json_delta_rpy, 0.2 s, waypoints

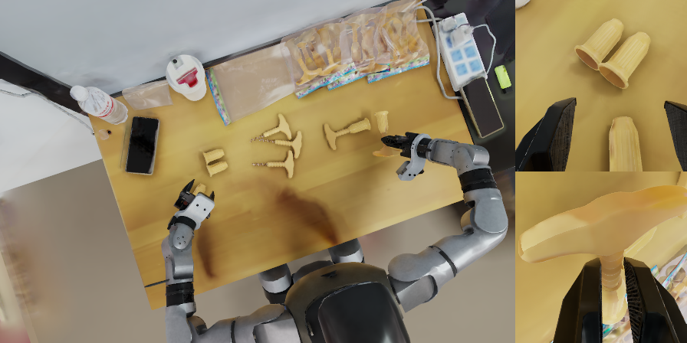R 274 -288 64, 43 39 -81, 29 80 53, 12. L 311 212 72, 61 -47 -64, -75 -59 -30, 54. Camera 271 85 978, 4 -2 -100, -33 -94 1

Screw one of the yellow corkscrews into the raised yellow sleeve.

{"right": {"position": {"x": 1.7, "y": -20.3, "z": -9.6}, "rotation": {"roll": -6.9, "pitch": -1.4, "yaw": -1.4}, "grip": 0.00}, "left": {"position": {"x": -1.5, "y": 10.1, "z": -0.5}, "rotation": {"roll": 1.6, "pitch": 5.3, "yaw": 2.1}}}
